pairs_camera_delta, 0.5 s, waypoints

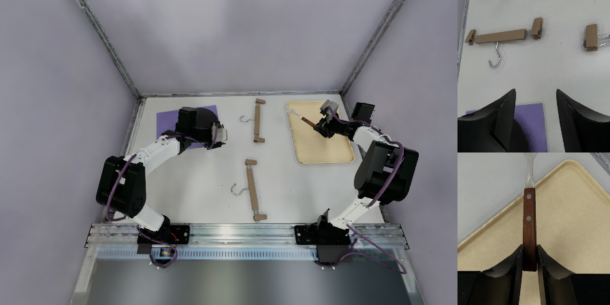R 392 -117 912, -55 -33 76, 66 -73 16, 16. L -22 -64 862, 87 -2 49, 6 100 -6, 49. Camera 864, -3 -49 -87

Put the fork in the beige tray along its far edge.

R: position x=+125 y=-6 z=+30 rotation rx=-5.2 ry=+10.1 rz=+31.4 grip=-16 | L: position x=+0 y=+4 z=-1 rotation rx=-0.4 ry=+0.4 rz=+0.8 grip=+1
